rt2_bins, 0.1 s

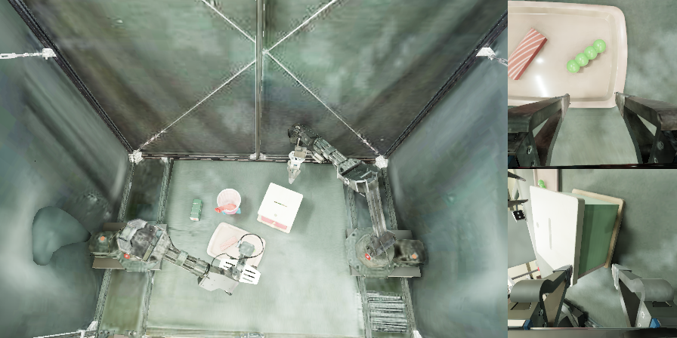R 283 -144 116, -70 12 -70, 69 -13 -71, 49. L -67 45 58, 38 -16 -91, -33 -94 2, 51. Camera -221 -1 1237, 44 1 -90, 3 -100 0

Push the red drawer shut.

0 128 128 128 128 128 128 0 126 129 127 129 129 129 0
